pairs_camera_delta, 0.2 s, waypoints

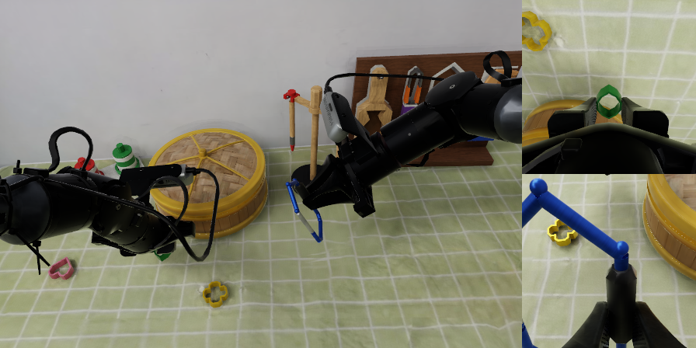R 74 33 543, -73 52 44, -3 -67 74, 13. L -160 111 596, 10 38 92, -99 9 7, 28. Camera 539, -7 -71 -70

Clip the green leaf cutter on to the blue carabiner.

R: position x=+0 y=+0 z=+0 grip=-13 | L: position x=+27 y=-11 z=-19 rotation rx=+4.6 ry=+2.7 rz=-1.3 grip=-11
